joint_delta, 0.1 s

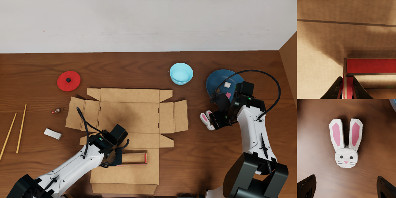R joints -18 100 75 -57 -6 -37, 331 -346 101, 16 5 -99, 32 -95 0, 66. L joints -38 89 47 -50 1 -38, 182 114 33, -4 2 -100, 1 -100 -2, 9. Camera 78 -32 896, 41 -2 -91, -2 -100 1

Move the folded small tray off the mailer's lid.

R500500500500500500501 L503451542431496502496
